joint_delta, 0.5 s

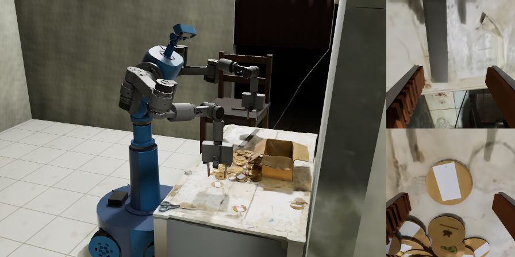R joints 12 43 -100 -104 -80 -35, 471 -346 51, 0 0 -100, -100 2 0, 67. L joints -24 58 -65 -87 86 72, 582 379 91, 0 0 -100, -96 27 0, 47. Base. Head -23 60. Camera 681 -1895 841, -19 92 -34, 98 20 0

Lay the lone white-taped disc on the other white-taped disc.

R459508522469527495501 L430329210458556382499 B500500501 E500500
